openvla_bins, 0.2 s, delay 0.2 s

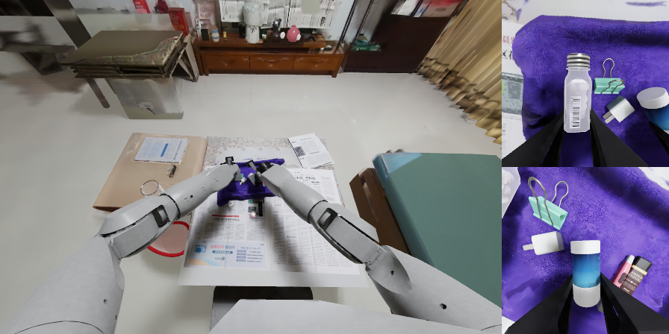R 28 80 1014, -20 31 93, 80 -50 34, 34. L -108 65 1000, -5 25 97, 99 -9 7, 31. Base. Camera 915, 0 -56 -83

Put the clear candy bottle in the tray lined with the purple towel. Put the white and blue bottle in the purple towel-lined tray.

130 121 121 128 127 128 148 128 125 123 130 129 129 183 128 128 128
